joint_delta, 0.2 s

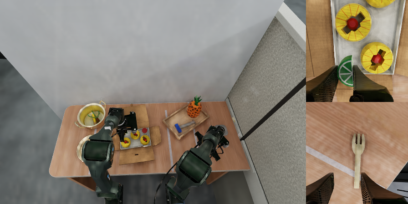R joints -42 89 -48 -1 52 19, 194 -322 66, 4 -3 -100, -86 -52 -2, 35. L joints -7 100 -60 0 53 76, 313 120 63, 4 -1 -100, -99 -14 -4, 20. Camera -122 -37 1001, 56 -2 -83, -3 -100 0

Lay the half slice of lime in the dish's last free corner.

R481512488497510492501 L500500500500500500490
